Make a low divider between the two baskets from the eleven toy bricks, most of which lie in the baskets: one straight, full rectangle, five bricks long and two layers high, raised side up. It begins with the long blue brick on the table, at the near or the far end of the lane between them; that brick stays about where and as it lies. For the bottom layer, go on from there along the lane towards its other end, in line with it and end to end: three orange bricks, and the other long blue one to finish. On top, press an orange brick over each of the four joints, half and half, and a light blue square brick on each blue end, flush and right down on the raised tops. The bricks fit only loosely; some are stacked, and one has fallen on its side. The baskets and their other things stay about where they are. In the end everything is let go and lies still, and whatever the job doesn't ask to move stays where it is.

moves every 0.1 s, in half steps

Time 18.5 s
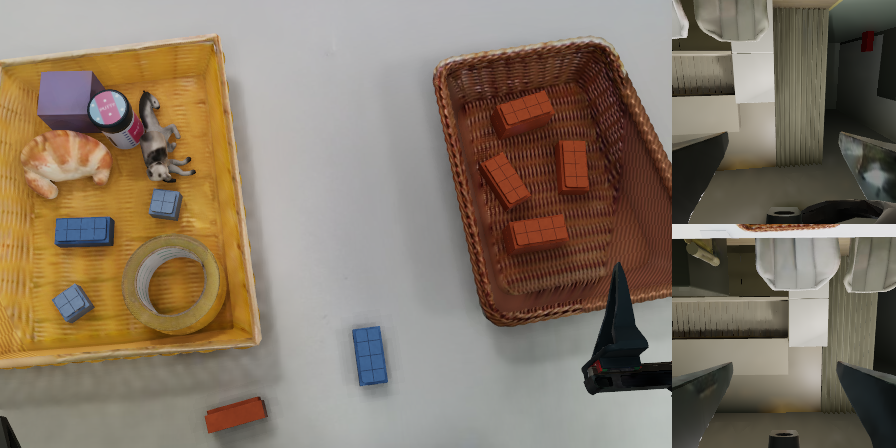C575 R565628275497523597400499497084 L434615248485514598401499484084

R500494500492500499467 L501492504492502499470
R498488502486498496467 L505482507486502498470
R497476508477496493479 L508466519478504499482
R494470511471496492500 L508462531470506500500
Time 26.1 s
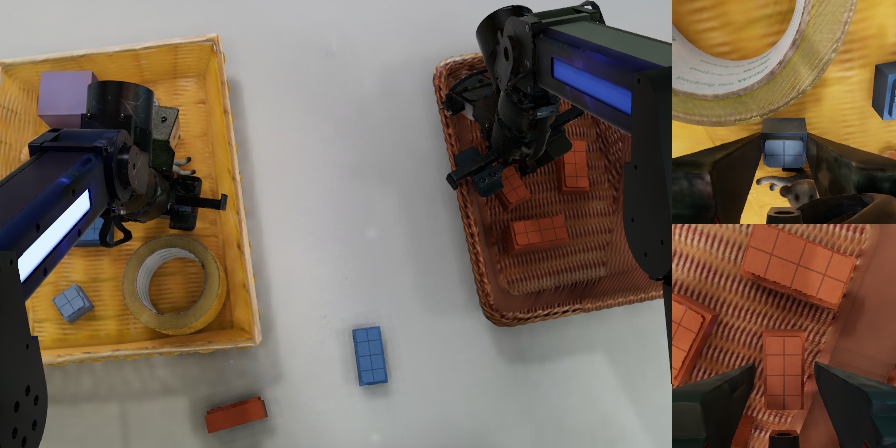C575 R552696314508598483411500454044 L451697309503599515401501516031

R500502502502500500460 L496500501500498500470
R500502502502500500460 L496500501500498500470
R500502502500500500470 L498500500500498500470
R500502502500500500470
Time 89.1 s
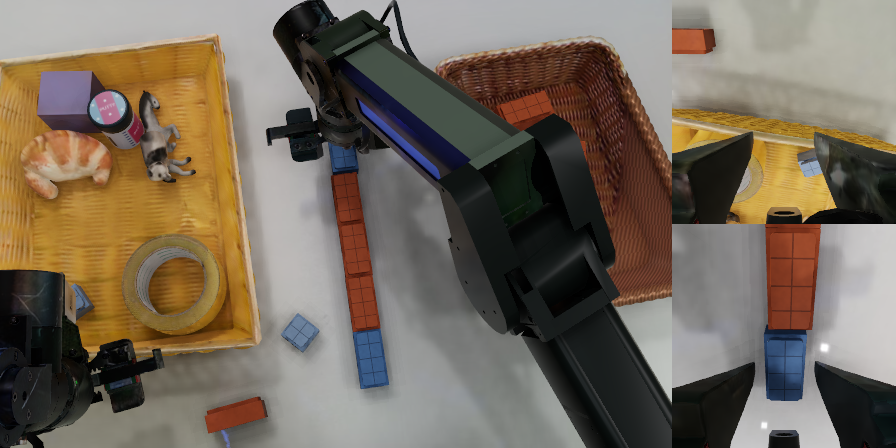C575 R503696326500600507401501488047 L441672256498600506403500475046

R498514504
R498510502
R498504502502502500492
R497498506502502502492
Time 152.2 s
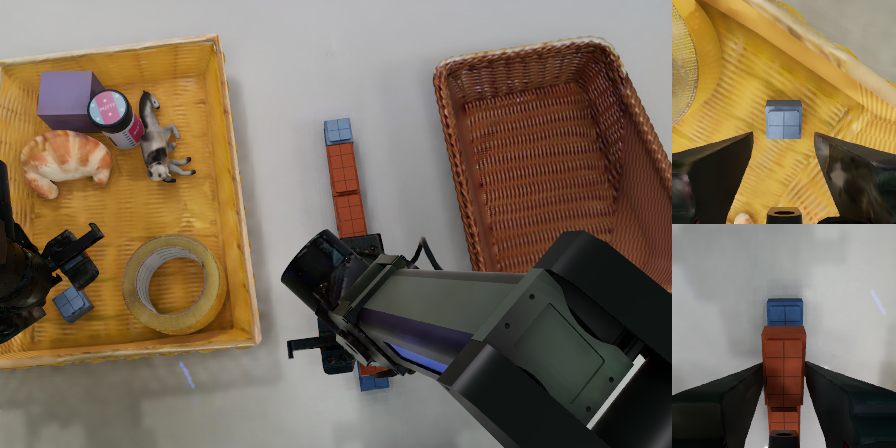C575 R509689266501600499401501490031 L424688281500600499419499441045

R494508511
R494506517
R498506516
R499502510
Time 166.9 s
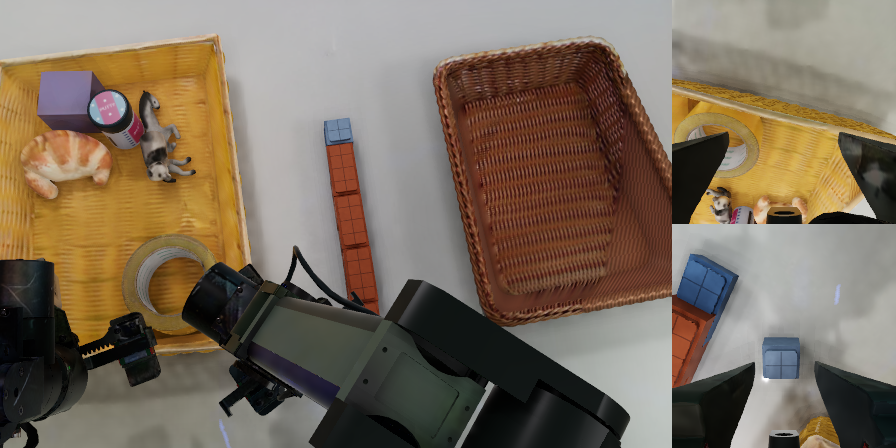C575 R489694262501600499419500442047 L440669260496599512406500467083

R501516504502502500500
R501516504
R501514504
R501514504
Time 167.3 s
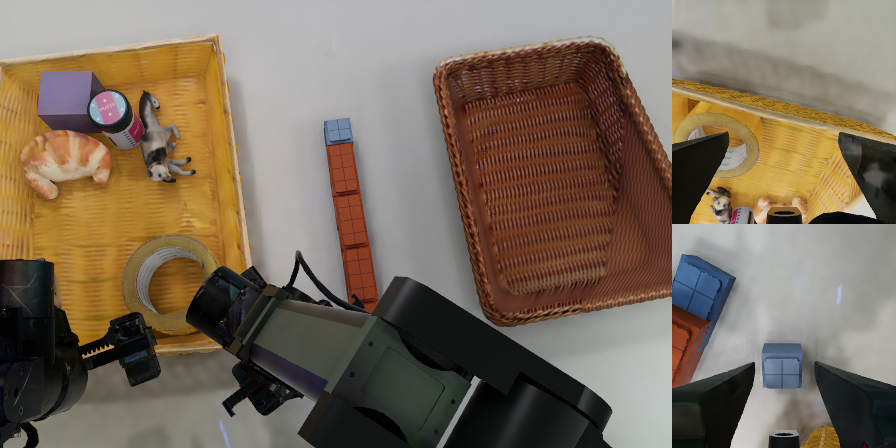C575 R489697262501600499419500442047 L440669260496599512406500467083

R501510504500500500493
R499504504500500500493
R499500506502500500460
R497498506502500500460
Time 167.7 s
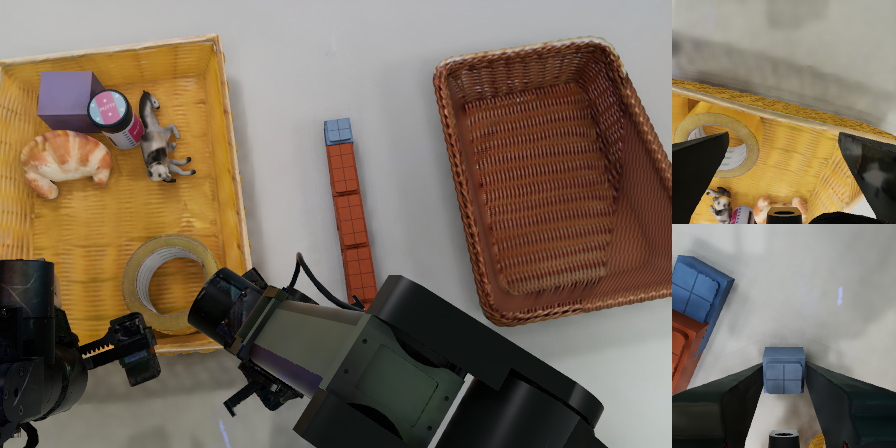C575 R490698262501600499419501442031 L440669260496599512406500467083

R499498506502500500470
R499498504500500500470
R499498504500500500470
R499500504
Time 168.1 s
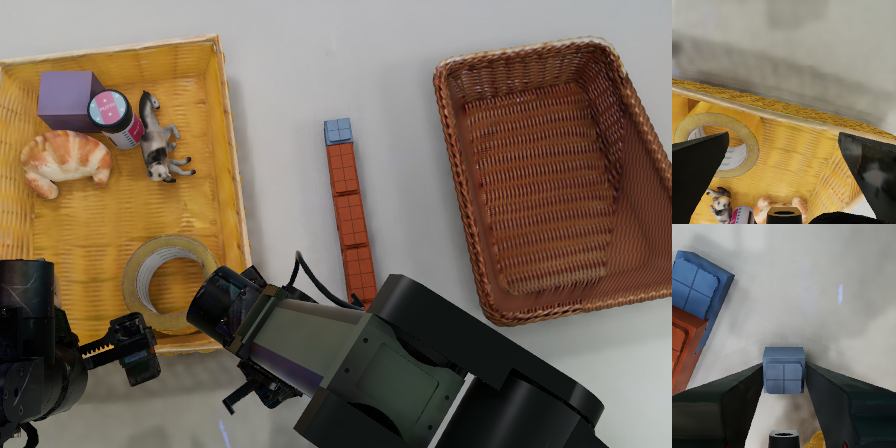C575 R489698263501600500418501442031 L440669260496599512406500467083

hold
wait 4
R502482498
R502464498
R508436497500506502490
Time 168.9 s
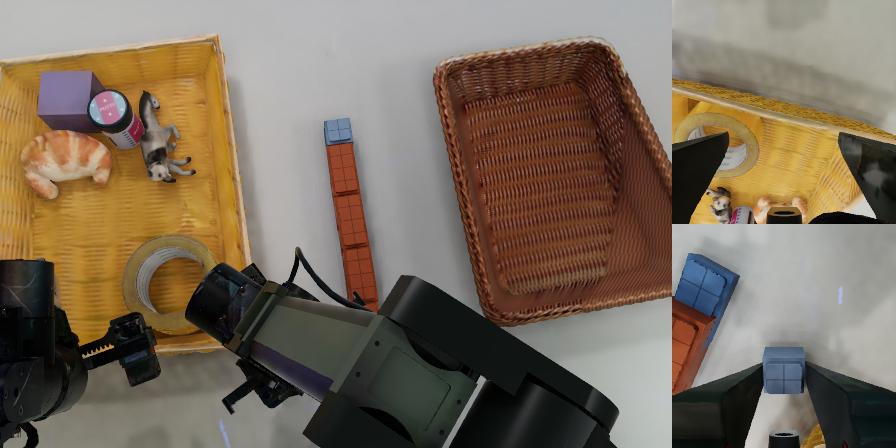C575 R490694263501600500418501442031 L440669260496599512406500467083

R515420494500512502490
R532420486500524500490
R545430478500534500490
R554452475498538500490
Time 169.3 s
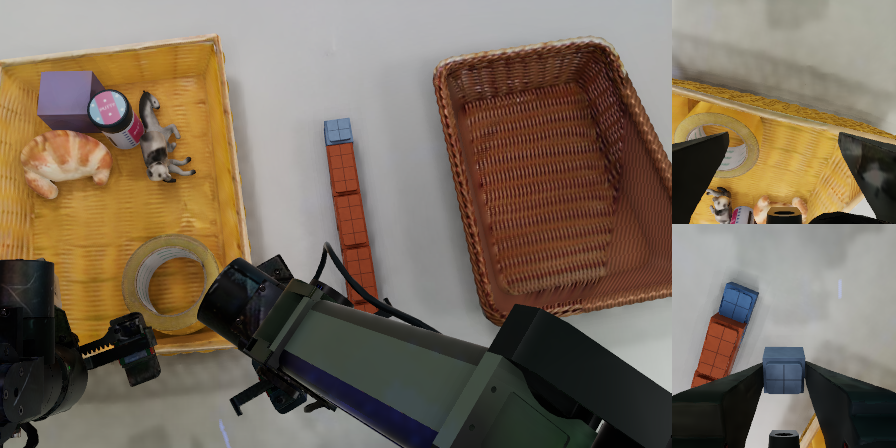C575 R496680260501600500411501454031 L440669260496599512406500467083

R553470479498540500490
R551492480500540500490
R547504480500540502490
R536524485502534502490
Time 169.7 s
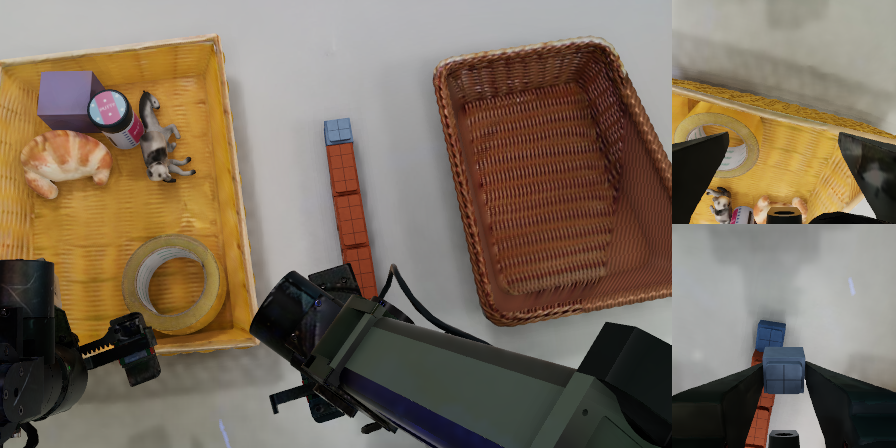C575 R507679256503600498403502476031 L440669260496599512406500467083

R525534491501528504490
R515534496501520504490
R506530497502512502490
R500528498502508502490
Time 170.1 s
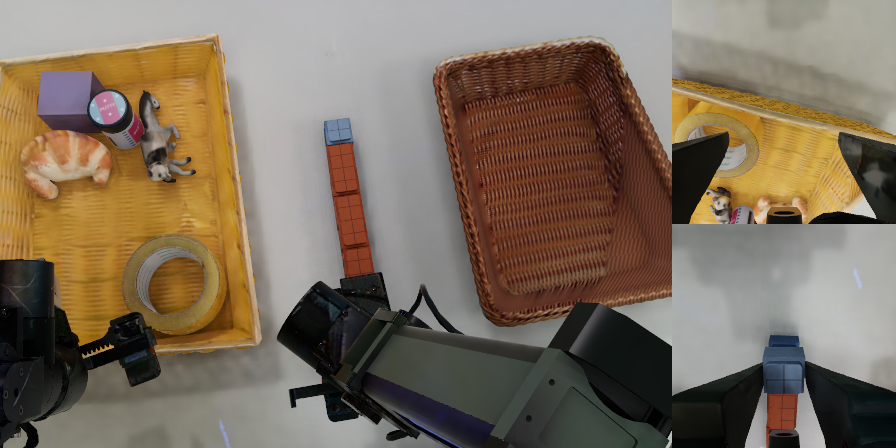C575 R510685255502600499401502487031 L440669260496599512406500467083

R500524498
R500520498
R498514500
R497510506
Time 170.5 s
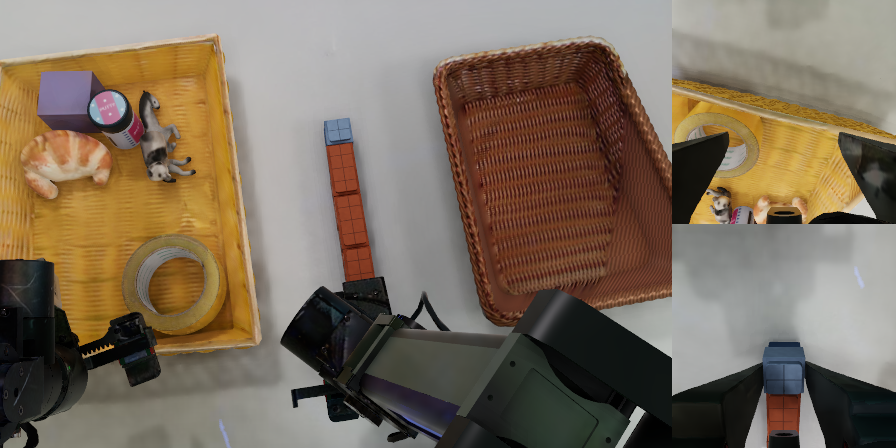C575 R510689255501600499401501488031 L440669260496599512406500467083

R499508510
R496508514
R496506512
R497502508
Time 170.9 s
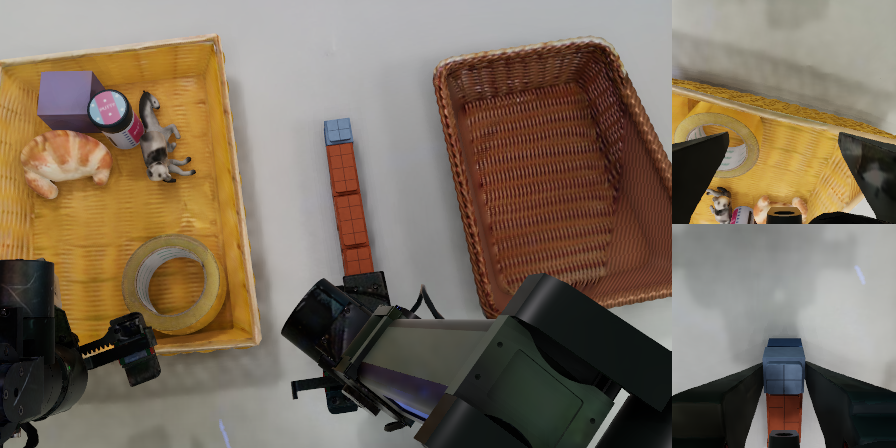C575 R510691257501600499401501489031 L440669260496599512406500467083

R498500504
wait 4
R498498502
R498498504
R498500504
hold
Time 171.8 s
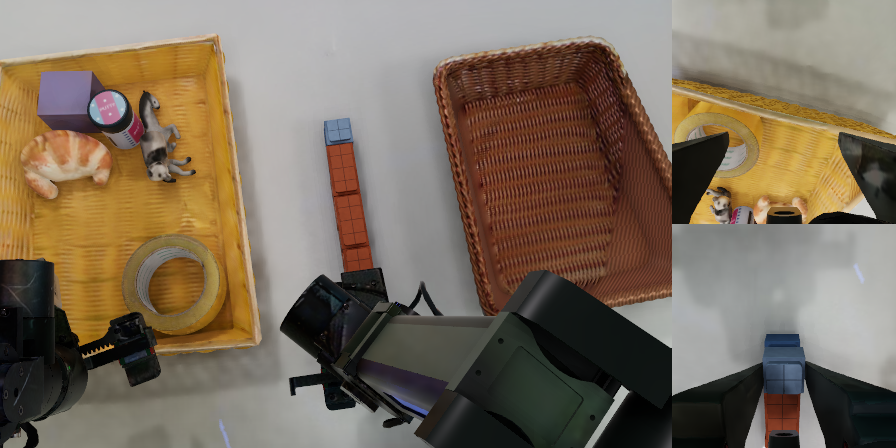C575 R509691257501600500401501489031 L440669260496599512406500467083

hold
R500502500
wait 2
R500502500
hold
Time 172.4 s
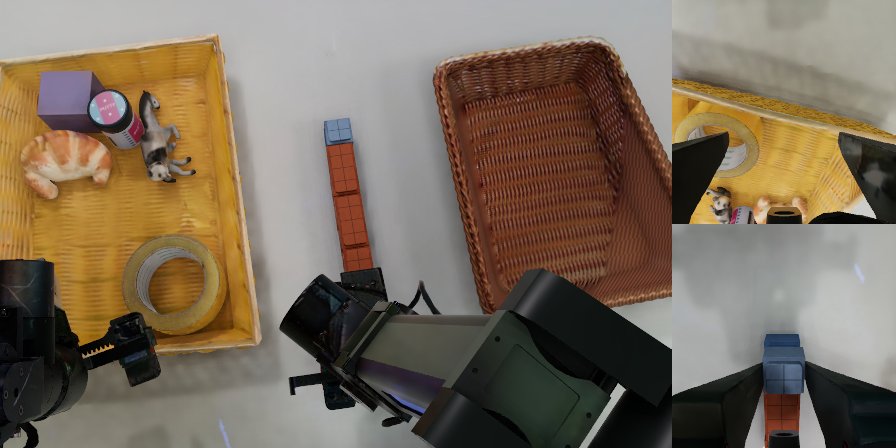C575 R509691258501600500401501489031 L440669260496599512406500467083

R500502500
R500502500
R500504500
R500506500
R500510500
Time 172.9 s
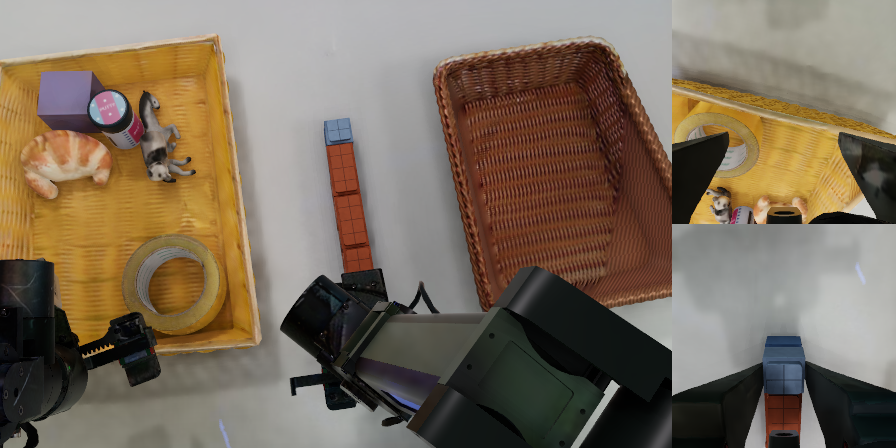C575 R510692257501600499401501489031 L440669260496599512406500467083

R500512500
R500508500
R498504500
hold
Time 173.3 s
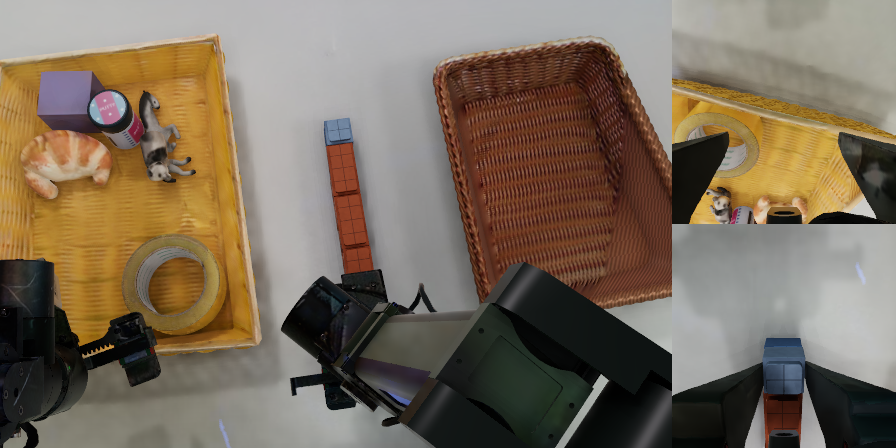C575 R510693257501600500401501489031 L440668260496599512406500467083

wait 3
R500500500500500500517
R500500500500500500517
R500500500500500500515
hold
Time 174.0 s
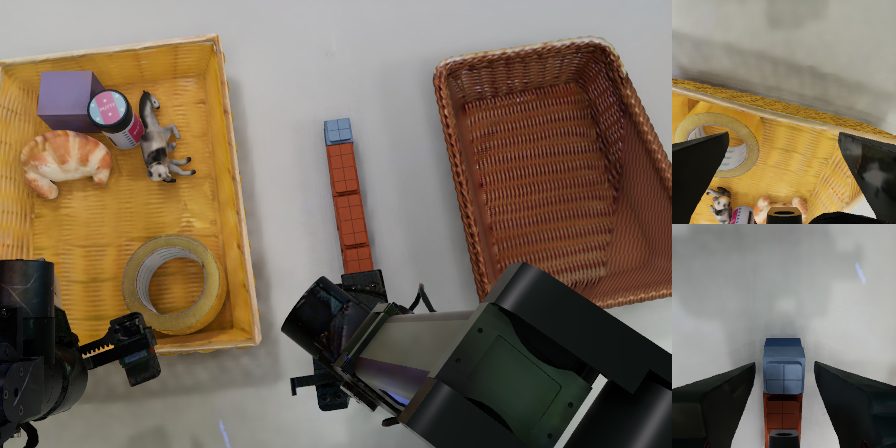C575 R510693257501600500401501489047 L440668260496599512406500467083

hold
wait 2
R502480500
R502460502
R511430507
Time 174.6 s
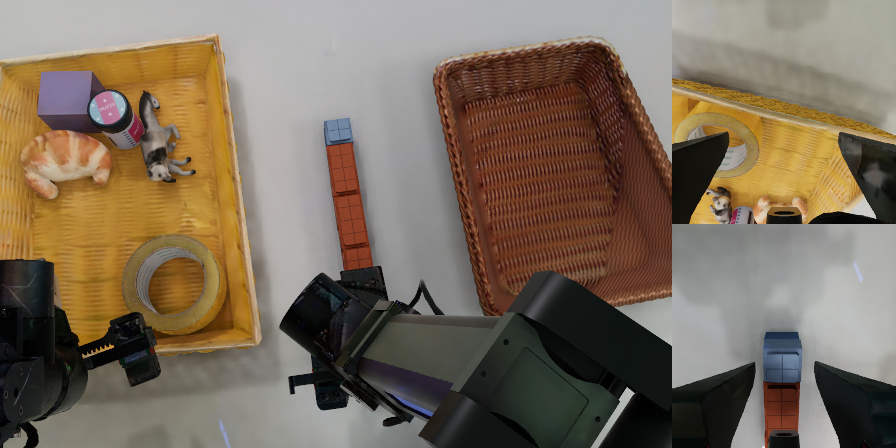C575 R509688258500600500401500489047 L440669260496599512406500467083

R525414511500498500500
R549414525502496498537
R568422537504494499538
R573452542504494497524
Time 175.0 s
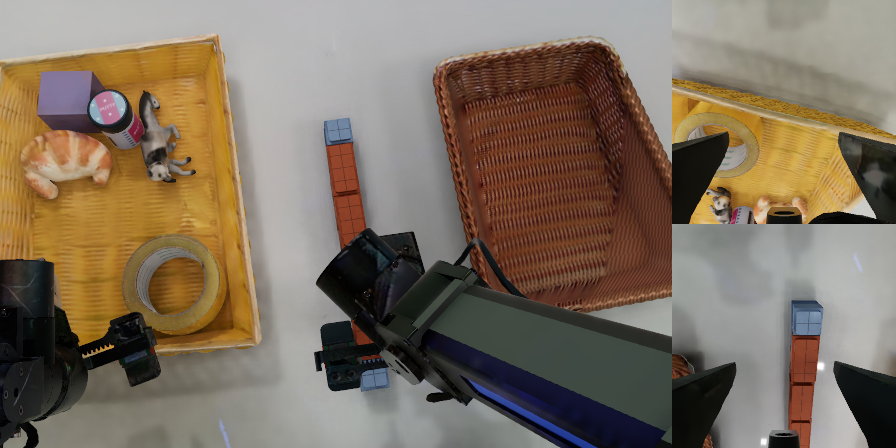C575 R518673264499600502401499488081 L440669260496599512406500467083

R564476537504494497505
R551490527504494499500
R534492520504496501500
R526496519
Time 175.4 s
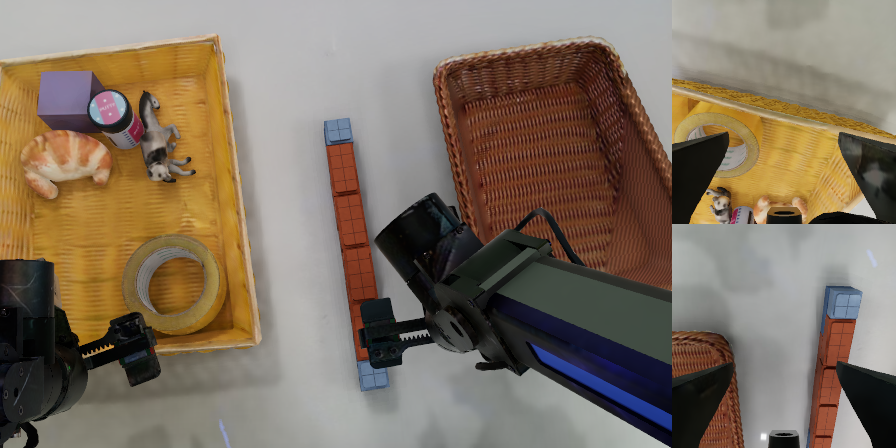C575 R526671268500600504401500486083 L440668260496599512406500467083

R522500519504496501500
R520500519
R516500516
R514500514
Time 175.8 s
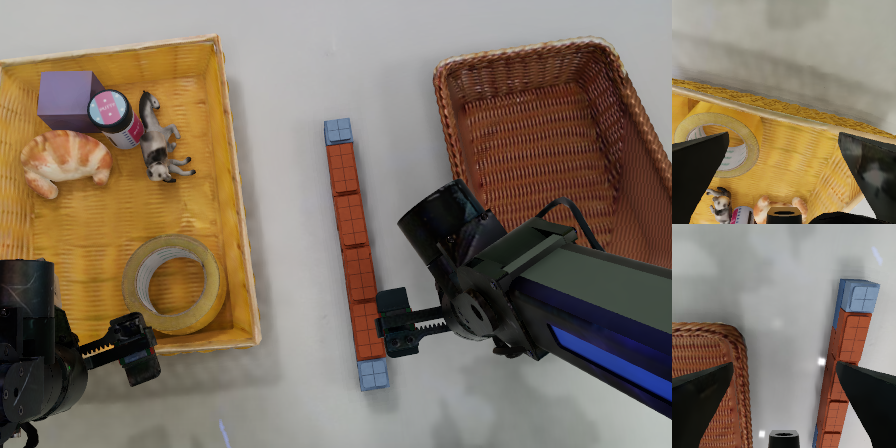C575 R530672271499600505401500484083 L440668260496599512406500467083

R509500509
R509504507502498500500
R509508507
R511510509
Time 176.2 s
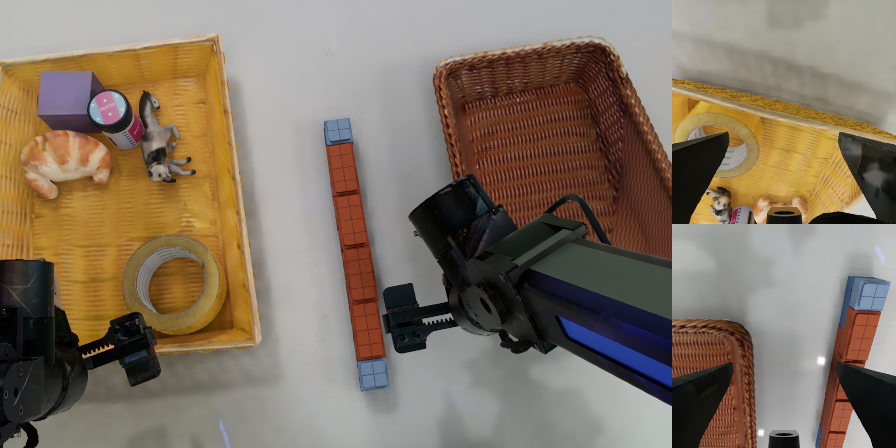C575 R532673272499600505401500484083 L440668260496599512406500467083

R507506507
R503502504
hold
hold
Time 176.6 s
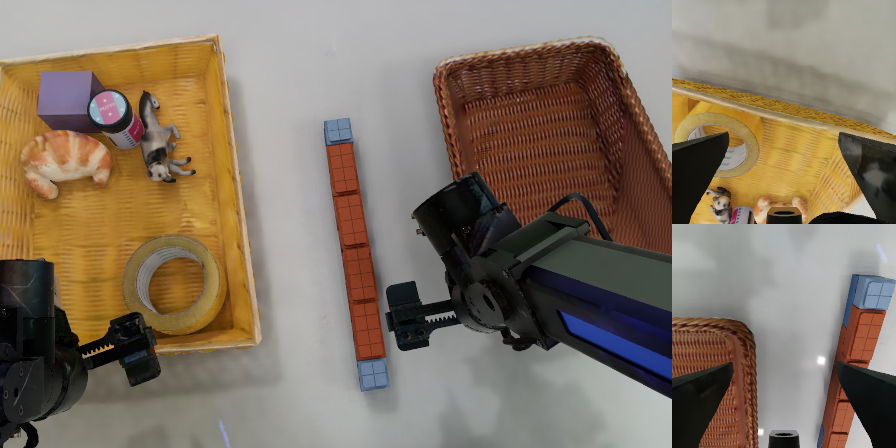C575 R532673273499600505401500483083 L440668260496599512406500467083

hold
hold
hold
hold
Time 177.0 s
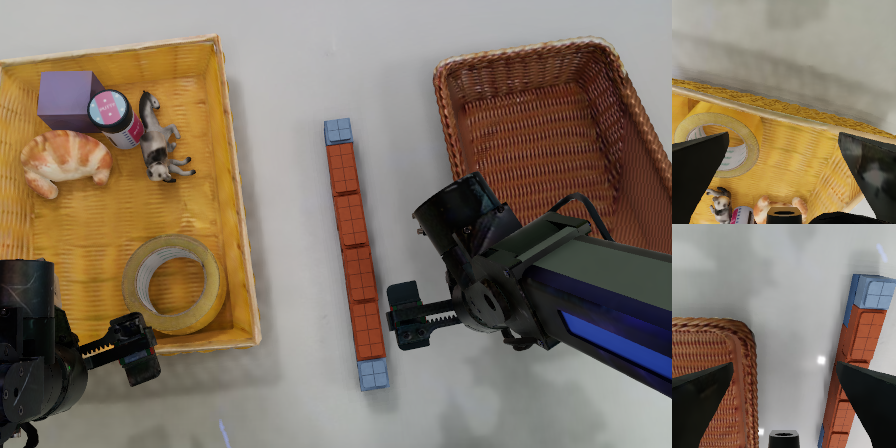C575 R532673273499600505401500483083 L440668260496599512406500467083

hold
hold
hold
hold
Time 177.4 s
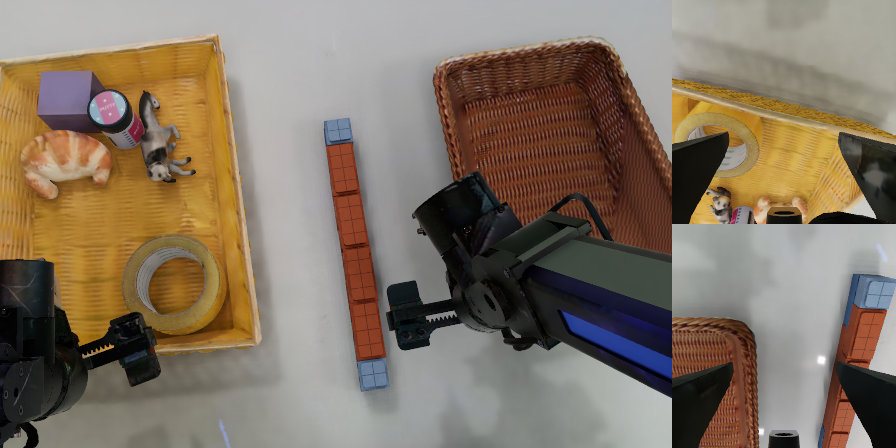C575 R532673273499600505401500483083 L440668260496599512406500467083

hold
hold
hold
hold
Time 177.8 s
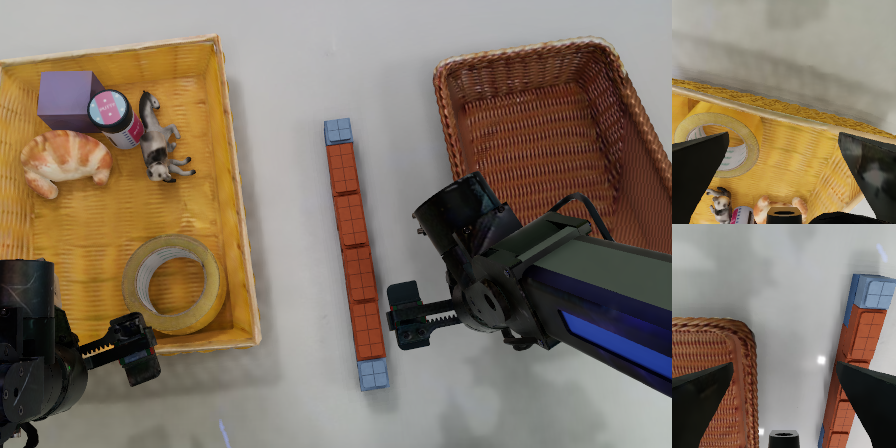C575 R532673273499600505401500483083 L440668260496599512406500467083

done
